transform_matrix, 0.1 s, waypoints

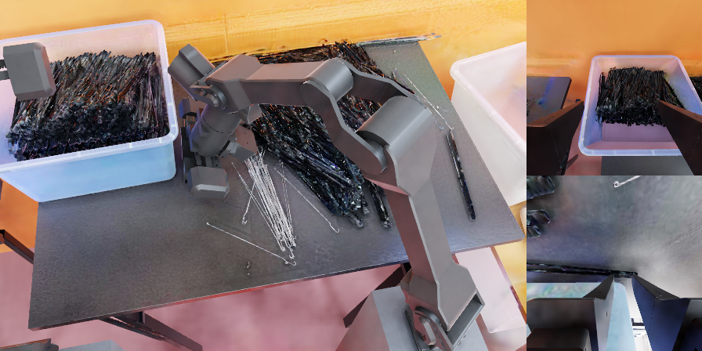R 334 58 19, 0 47 -88, -100 0 0, 21. L 358 273 269, 75 2 -66, 2 -100 -1, 86. Camera -121 -2 708, 52 -8 -85, -18 -98 -1
right matrix: 0.006 -1.000 0.001 0.334 -0.881 -0.004 0.473 0.058 -0.473 -0.003 -0.881 0.019; gripper: 0.021
left matrix: 0.657 0.021 0.754 0.358 0.005 -1.000 0.023 0.273 0.754 -0.011 -0.657 0.269; gripper: 0.086

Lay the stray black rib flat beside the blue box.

right matrix: -0.007 -1.000 -0.005 0.319 -0.880 0.003 0.474 0.057 -0.474 0.008 -0.880 0.016; gripper: 0.022
left matrix: 0.656 0.021 0.754 0.358 0.005 -1.000 0.023 0.273 0.754 -0.011 -0.656 0.269
